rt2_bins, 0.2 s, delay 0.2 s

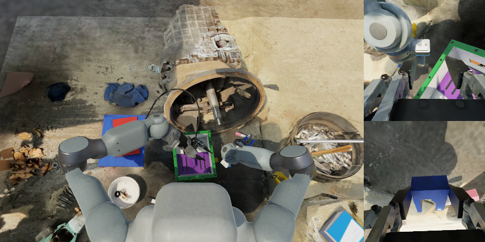R 483 -305 48, 40 -36 -84, 69 72 1, 52. L 364 -84 277, -26 -75 -61, -63 61 -49, 45. Camera 7 17 1583, 38 1 -93, 2 -100 -1

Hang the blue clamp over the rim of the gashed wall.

0 122 130 135 133 129 134 227 128 128 128 128 128 128 141
